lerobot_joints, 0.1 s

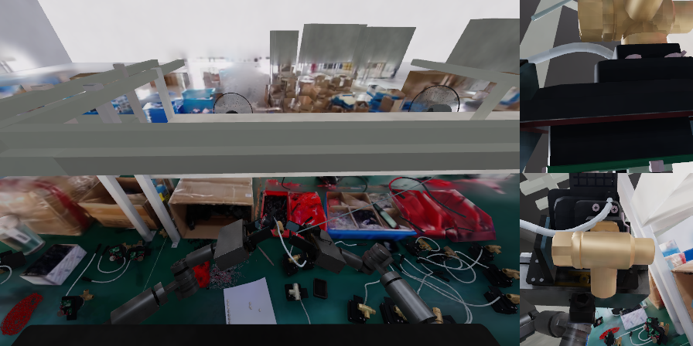R joints 115 -93 79 57 121 -73 99, 390 -106 344, 19 89 42, 92 0 -40, 72. L joints -93 -93 138 -79 45 -36 105, 387 -20 377, 26 -91 31, 89 10 -44, 55. Torso joints 109. Base. Camera 71 -2 837, 78 0 -62, 0 -100 0
{"right_j1.pos": 115.0, "right_j2.pos": -92.5, "right_j3.pos": 78.7, "right_j4.pos": 56.9, "right_j5.pos": 121.4, "right_j6.pos": -73.2, "right_j7.pos": 98.7, "right_grip.pos": 88, "left_j1.pos": -93.0, "left_j2.pos": -92.7, "left_j3.pos": 137.9, "left_j4.pos": -78.8, "left_j5.pos": 44.8, "left_j6.pos": -36.4, "left_j7.pos": 104.5, "left_grip.pos": 68, "t1.pos": 108.7, "forward.pos": 0.0, "left.pos": 0.0, "turn_left.pos": 0.0}

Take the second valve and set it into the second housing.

{"right_j1.pos": 115.3, "right_j2.pos": -93.2, "right_j3.pos": 77.8, "right_j4.pos": 58.0, "right_j5.pos": 121.0, "right_j6.pos": -71.5, "right_j7.pos": 100.1, "right_grip.pos": 88, "left_j1.pos": -93.1, "left_j2.pos": -92.7, "left_j3.pos": 137.9, "left_j4.pos": -78.8, "left_j5.pos": 44.8, "left_j6.pos": -36.4, "left_j7.pos": 104.5, "left_grip.pos": 50, "t1.pos": 108.7, "forward.pos": 0.0, "left.pos": 0.0, "turn_left.pos": 0.0}
